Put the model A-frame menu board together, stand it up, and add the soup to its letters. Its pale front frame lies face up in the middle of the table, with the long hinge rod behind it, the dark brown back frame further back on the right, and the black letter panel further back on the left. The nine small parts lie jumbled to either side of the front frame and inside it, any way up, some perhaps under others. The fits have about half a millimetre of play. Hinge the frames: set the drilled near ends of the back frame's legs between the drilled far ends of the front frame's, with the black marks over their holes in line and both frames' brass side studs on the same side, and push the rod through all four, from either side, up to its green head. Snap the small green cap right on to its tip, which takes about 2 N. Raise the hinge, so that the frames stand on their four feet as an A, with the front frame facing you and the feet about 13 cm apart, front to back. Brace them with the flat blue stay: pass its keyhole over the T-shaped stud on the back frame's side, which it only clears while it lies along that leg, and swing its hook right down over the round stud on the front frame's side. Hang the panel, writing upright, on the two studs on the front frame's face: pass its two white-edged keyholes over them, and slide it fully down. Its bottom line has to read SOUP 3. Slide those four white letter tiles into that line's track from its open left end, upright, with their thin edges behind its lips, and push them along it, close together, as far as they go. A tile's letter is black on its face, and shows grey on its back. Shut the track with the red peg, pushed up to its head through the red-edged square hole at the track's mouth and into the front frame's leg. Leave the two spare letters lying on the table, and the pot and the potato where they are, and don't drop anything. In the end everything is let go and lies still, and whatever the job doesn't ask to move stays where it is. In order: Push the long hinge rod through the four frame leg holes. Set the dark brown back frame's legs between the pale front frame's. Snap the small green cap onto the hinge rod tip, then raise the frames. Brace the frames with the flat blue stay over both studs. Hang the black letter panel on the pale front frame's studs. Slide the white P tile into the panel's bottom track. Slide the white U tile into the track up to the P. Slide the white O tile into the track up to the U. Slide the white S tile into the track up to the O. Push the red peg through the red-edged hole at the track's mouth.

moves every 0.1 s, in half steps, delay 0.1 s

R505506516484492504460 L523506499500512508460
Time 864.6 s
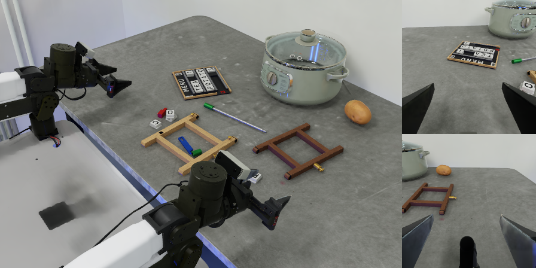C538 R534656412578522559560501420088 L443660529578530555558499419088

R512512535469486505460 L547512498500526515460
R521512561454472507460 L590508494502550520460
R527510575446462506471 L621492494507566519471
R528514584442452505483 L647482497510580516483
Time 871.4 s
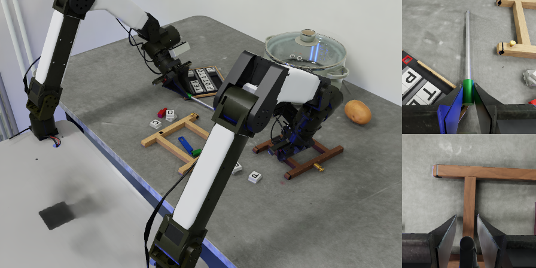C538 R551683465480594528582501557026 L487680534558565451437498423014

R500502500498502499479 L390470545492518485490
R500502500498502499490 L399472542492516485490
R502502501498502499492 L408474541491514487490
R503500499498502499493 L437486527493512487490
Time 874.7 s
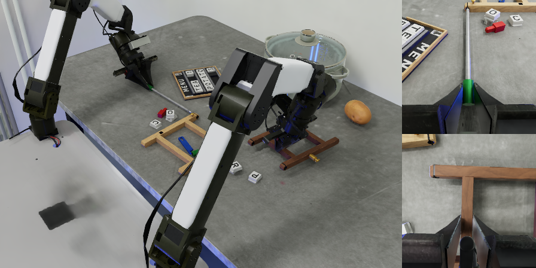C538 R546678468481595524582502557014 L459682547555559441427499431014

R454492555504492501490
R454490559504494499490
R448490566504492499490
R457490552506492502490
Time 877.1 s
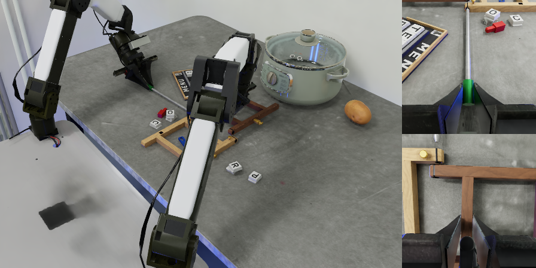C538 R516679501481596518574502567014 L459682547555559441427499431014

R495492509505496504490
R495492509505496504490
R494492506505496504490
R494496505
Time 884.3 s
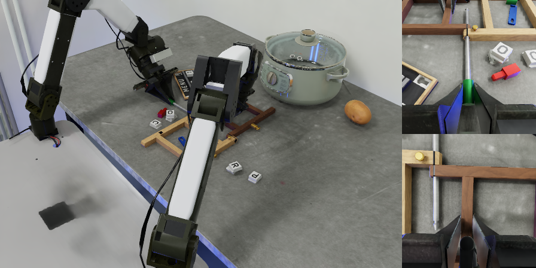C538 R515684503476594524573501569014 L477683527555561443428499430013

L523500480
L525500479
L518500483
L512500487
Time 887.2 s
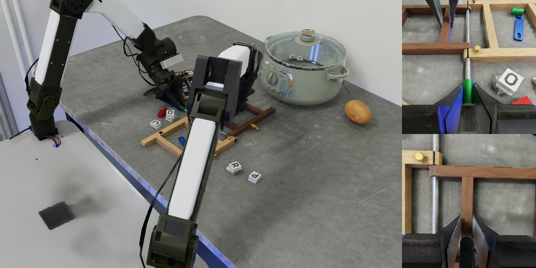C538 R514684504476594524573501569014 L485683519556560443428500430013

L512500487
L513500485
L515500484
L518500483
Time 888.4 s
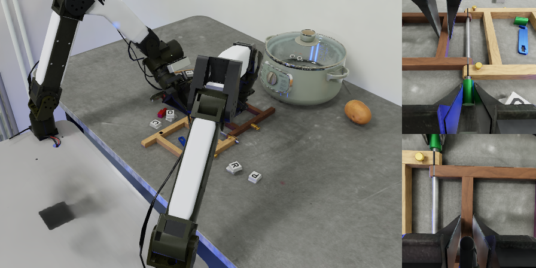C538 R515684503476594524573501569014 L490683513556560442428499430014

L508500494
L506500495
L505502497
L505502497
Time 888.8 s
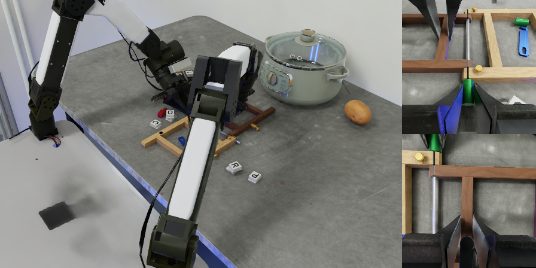C538 R515684503476594524573501569014 L491683513556560442428499430014

L505500497
L503502497
L503502497
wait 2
R502500501500500500514 L503502499
R502500501500500500511 L500500500
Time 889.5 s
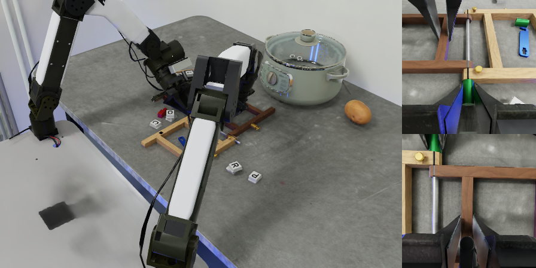C538 R515684503476594524573501569014 L491683512556560442429499430014

R500478500503500499508
R505458504 L497502510
R503444499 L497502510
R502434494503496497500 L497500510
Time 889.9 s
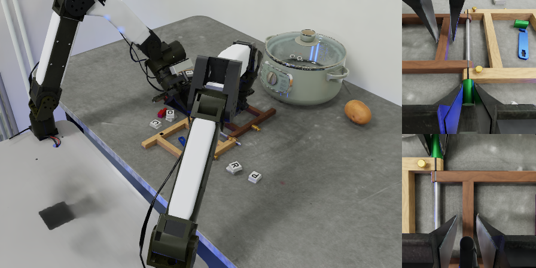C538 R514682503474594523574503568024 L492683511555560442428499430014

R495452482504480489500 L498500508
R489470474503464482500 L498500506
R478484456504442472500 L499500504
R472490443504430468500
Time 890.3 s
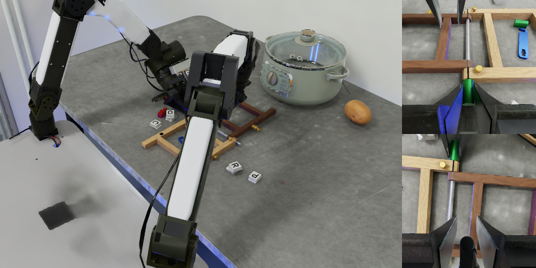C538 R512676500476595521568501573024 L492683511555560442428499431014

R469490438504420466500
R470490441504418468500
R471492437501416471500
R472492435500414473500
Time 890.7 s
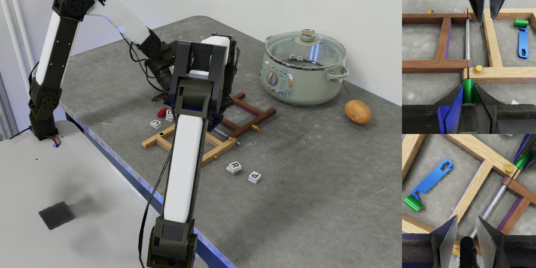C538 R504676485486599509523494597024 L492683511555560442428499431014

R470490434498414474500
R470490436495414475500
R479490454495432482500
R489492467497452489500
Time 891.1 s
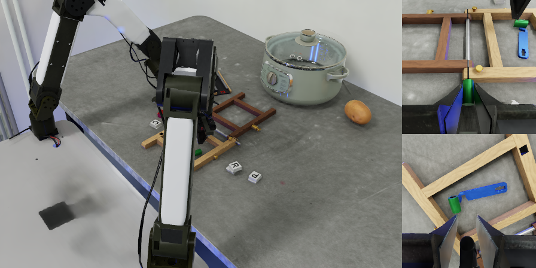C538 R497677473496600501474498596024 L492683511555560442428499431014

R499490483500472494500
R502488492502482494500
R503488499501490496500
R504488499501492496500
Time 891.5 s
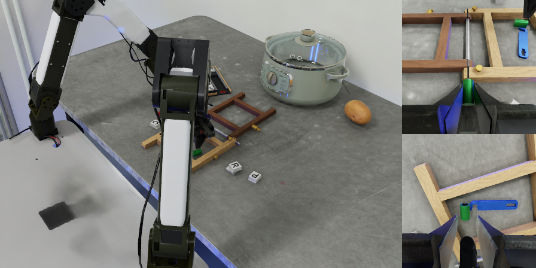C538 R495677470499600499459501591024 L492683512555560442428499431014

R506488500501494496500
R506488500503494497500
R506488500
R504492499
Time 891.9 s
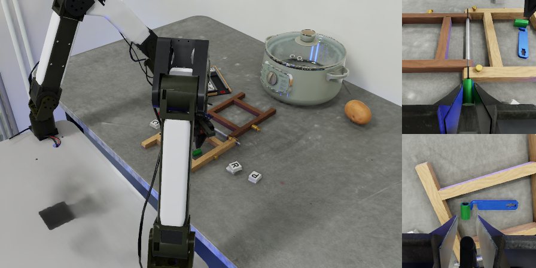C538 R495676470499600499457501590024 L492683512555560442428499431014

R503496499
hold
hold
hold
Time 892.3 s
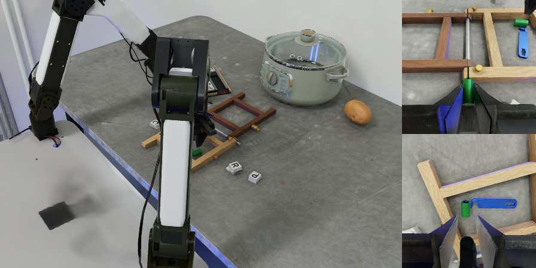C538 R496675470500600500456500590024 L491683512555560442428499431014

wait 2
R501514503
R501526503
R503526503
R501524503
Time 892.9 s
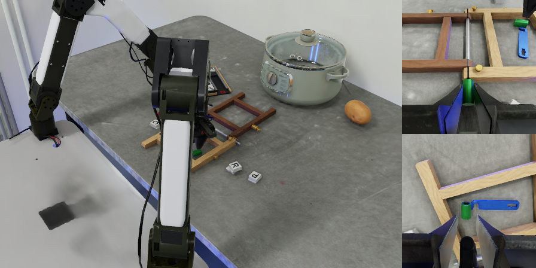C538 R496678470500600500456500590024 L491683512555560442428499431014

R501522504
R499522502
R499518502
R499516502
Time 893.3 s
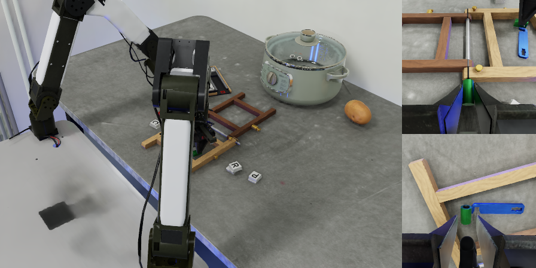C538 R496681470500600500456500590024 L491683512555560442428499431014

R499516502
R499514502
R499512502
R501508498498500499493
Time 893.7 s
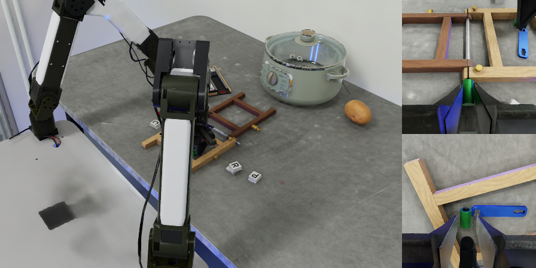C538 R496683470500600500456500590024 L491683512555560442428499431014

R501506496498500499493
R501504496498500499485
R501504496497500501488
R501504496497500501490
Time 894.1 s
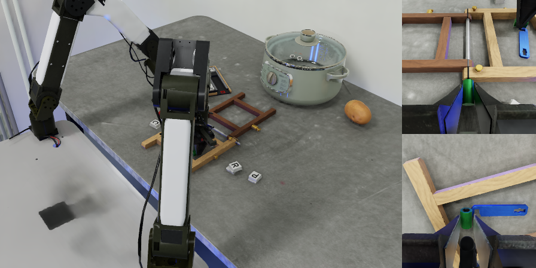C538 R496683470501600500456500590015 L491683512555560442428499431014

R499506497497500501492
R499506497497500501492
R499504497499500502492
R499504497
R498504499
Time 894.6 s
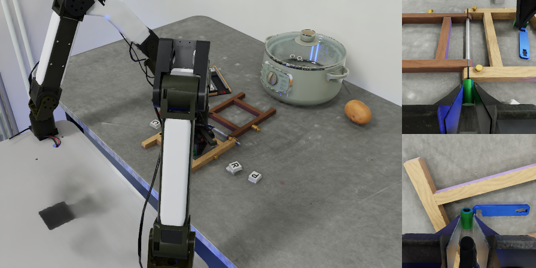C538 R496683470500600500456500590014 L491683512555560442428499431014

hold
hold
hold
R501480498
R501458498
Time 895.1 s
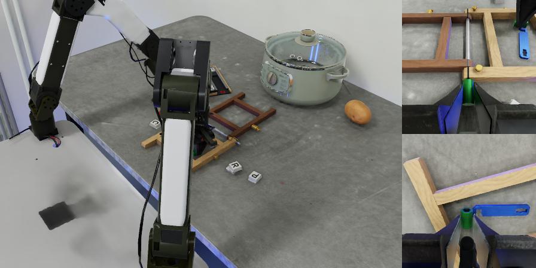C538 R496683470500600500456500590014 L491683512555560442428499431014

R509450499498508499490
R517452505503518499490
R539470508503544499490
R558482508503566499490
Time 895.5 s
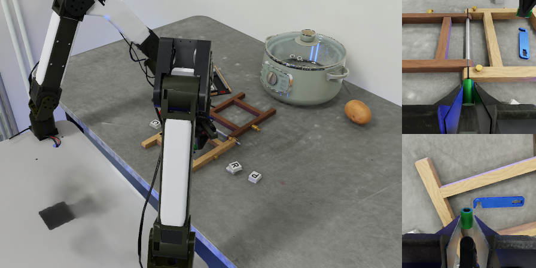C538 R498678470500600498462501592014 L491683512555560442428499431014

R574490512503582499490
R576494511503586499490
R576494513503588499490
R576494513503590499490
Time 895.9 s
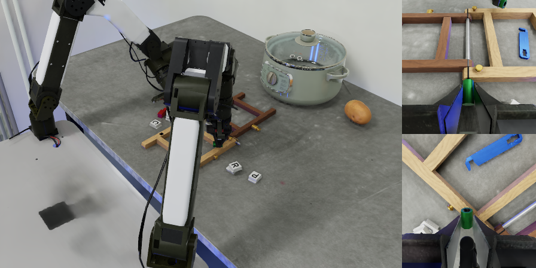C538 R512677471499600499510501600014 L491683512555560442428499431014

R574494512503586499490
R570494511503584499490
R553496512503570499490
R538500512503556499490
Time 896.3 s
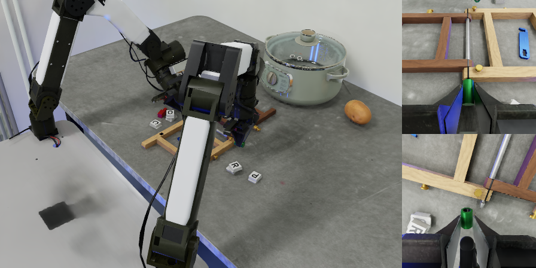C538 R525678472499600499557501582014 L491683512555560442428499431014

R520510510503532499490
R513520512503516499490
R506518514504506499490
R502514513
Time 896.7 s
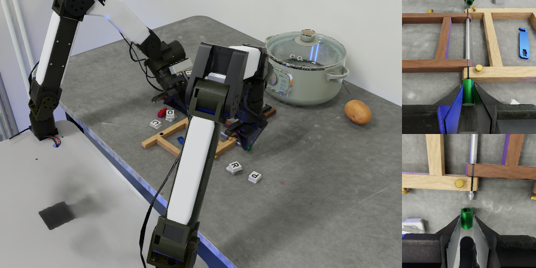C538 R528682472499600497572503570014 L491683512555560442428499431014

R501504511
R501502511
R501500511
R501500511
